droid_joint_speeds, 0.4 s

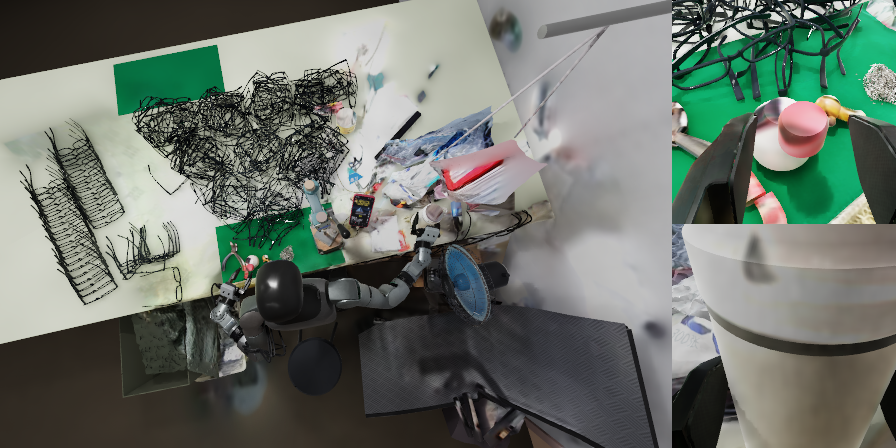R joints 7 -45 -34 36 51 -10 33, 203 -510 118, 91 -38 -16, -39 -92 -1, 69. L joints 36 13 40 -18 -26 -9 -73, 118 222 77, 80 -54 -28, -55 -83 1, 45. Camera 77 -130 1133, 16 -3 -99, -18 -98 0

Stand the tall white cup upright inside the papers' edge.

[0.03, 0.00, -0.01, -0.05, 0.01, 0.02, -0.04, 0.66, 0.00, 0.00, 0.00, 0.00, 0.00, 0.00, 0.00, 0.44]
